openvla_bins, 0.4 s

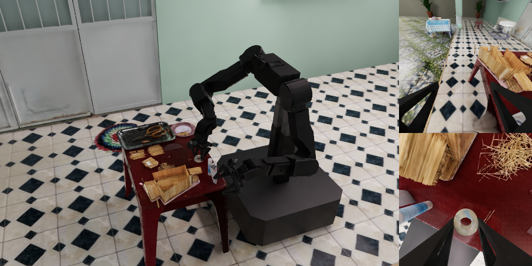R -4 126 1890, -17 91 37, -76 -36 54, 45. L 90 230 1601, -88 47 -4, -33 -56 76, 99. Camera 1223, 0 -83 -56

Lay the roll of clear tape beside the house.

131 138 133 128 128 127 100 128 128 128 128 128 128 253
